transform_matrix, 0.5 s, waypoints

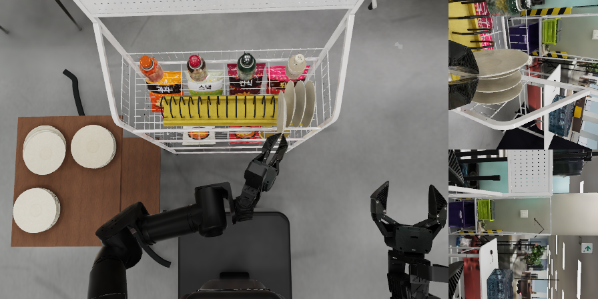R 319 -410 365, 100 -10 -1, -10 -100 0, 94. L 438 -145 169, 81 -46 -37, -42 -89 18, 4. Camera 313 -10 1097, 10 3 -99, -1 -100 -4
right matrix: 0.006 -0.098 0.995 0.319 0.001 -0.995 -0.098 -0.410 1.000 0.002 -0.005 0.365; gripper: 0.094
left matrix: 0.408 -0.419 0.811 0.438 -0.007 -0.890 -0.456 -0.145 0.913 0.181 -0.366 0.169; gripper: 0.004

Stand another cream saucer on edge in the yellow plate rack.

right matrix: 0.006 -0.097 0.995 0.319 0.001 -0.995 -0.097 -0.409 1.000 0.002 -0.006 0.365
left matrix: 0.406 -0.412 0.816 0.477 -0.005 -0.894 -0.449 -0.144 0.914 0.178 -0.364 0.136; gripper: 0.000
